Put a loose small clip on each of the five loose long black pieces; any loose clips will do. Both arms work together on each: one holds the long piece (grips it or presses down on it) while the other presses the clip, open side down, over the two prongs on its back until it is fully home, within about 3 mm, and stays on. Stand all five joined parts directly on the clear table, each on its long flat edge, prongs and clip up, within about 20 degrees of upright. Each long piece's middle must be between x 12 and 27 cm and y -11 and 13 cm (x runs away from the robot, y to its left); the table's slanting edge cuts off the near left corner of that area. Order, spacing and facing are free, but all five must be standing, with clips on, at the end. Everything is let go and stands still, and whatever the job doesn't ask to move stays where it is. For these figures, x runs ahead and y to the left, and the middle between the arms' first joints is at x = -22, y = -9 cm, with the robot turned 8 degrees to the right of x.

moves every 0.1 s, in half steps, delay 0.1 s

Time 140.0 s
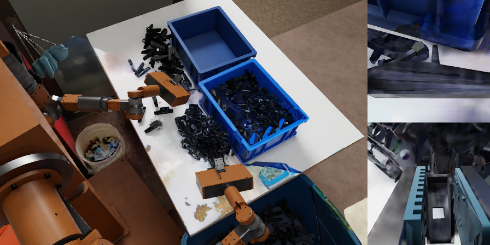C559 R524735349482563575598504520013e490715238 L502736433559559556569501427075e383714394

R495496497488504501500 L484508486501510502490
R495496497486504502500 L483508482499512502490
R494494500486504502500 L480508481499512502490
R493492498486504502500 L480508481498512501490
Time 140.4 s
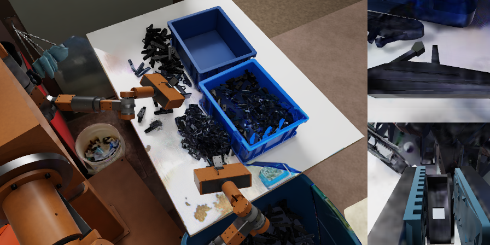C559 R523734348483570570598507517013e492715240 L499737430562559552563501423075e378716395

R496494499488504501500 L483508484498512501490
R495494497484506500500 L483510484501512502490
R490492494476508502500 L483510482501512502490
R491488498480506501500 L483510484499510502490
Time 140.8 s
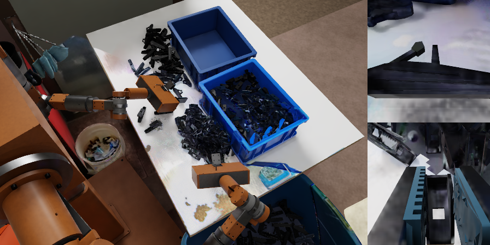C559 R522733347485578561599511512013e496713245 L496739426566560546556501417075e372717397

R491490498475508500500 L489514491
R488492493468510503500 L493518496500504500490
R486490495468510503500 L496518499
R488492495468512503500 L499514502
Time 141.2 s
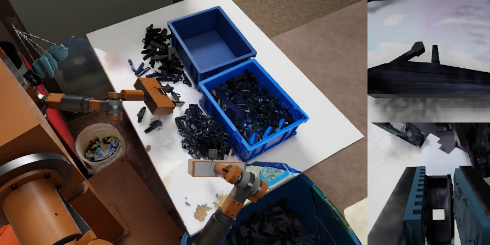C559 R519732344487590541599515501013e503710257 L494742424567561542552502415075e369718399

R488496495468512503500 L500510500
R488496495468510503500 L498508501
R486498495466510505500 L498504501500498500514
R486500495466512505500 L500500500500498500514
